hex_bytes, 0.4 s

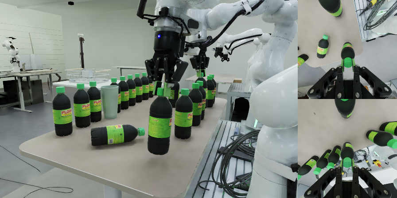R 273 101 1058, 10 99 -11, 77 -1 63, 31. L 39 104 566, -9 99 -11, 73 -1 -68, 31. Camera 315, 0 22 98, 100 -1 0

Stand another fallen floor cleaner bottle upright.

75E7EC85B84189BA77FFB86583F8278658B1B79FFA
